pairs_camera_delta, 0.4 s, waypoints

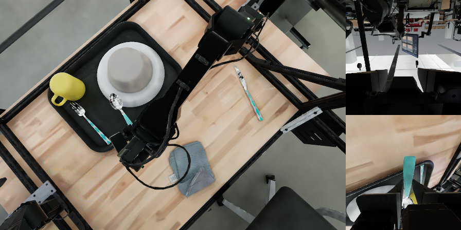R -125 47 611, -47 7 88, -77 46 -44, 17. L -262 131 303, 73 -68 9, -68 -73 7, 50. Camera 701, -1 -12 -99

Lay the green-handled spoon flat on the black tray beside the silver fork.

R: position x=-90 y=-22 z=+30 rotation rx=+6.3 ry=-8.0 rz=-8.1 grip=-17 | L: position x=+0 y=-1 z=+1 rotation rx=+0.1 ry=+0.0 rz=-0.1
